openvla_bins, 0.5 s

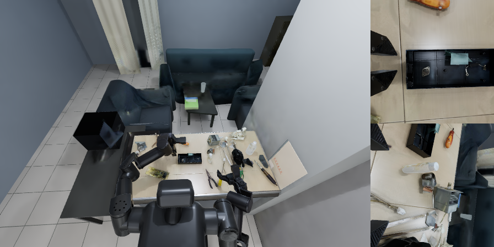R 291 336 1127, -21 -23 95, 96 -22 15, 103. L -87 251 1246, 17 63 76, -1 77 -64, 24. Camera 1208, -1 -64 -77

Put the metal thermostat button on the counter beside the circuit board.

128 128 128 128 128 128 255 146 134 128 116 128 158 57
